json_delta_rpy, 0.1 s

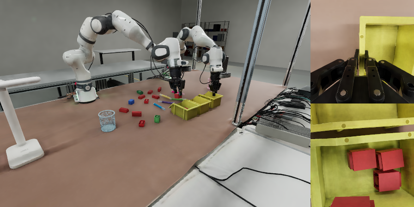R 642 -146 142, 25 -3 -97, 96 -12 25, 42. L 713 208 72, 14 -8 -99, -6 -100 7, 10. Camera 1295 -925 505, -69 61 -40, 66 75 0

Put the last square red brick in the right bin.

{"right": {"position": {"x": -0.4, "y": 0.1, "z": 0.0}, "rotation": {"roll": 0.1, "pitch": 0.1, "yaw": -0.3}, "grip": 0.02}, "left": {"grip": 0.01}}
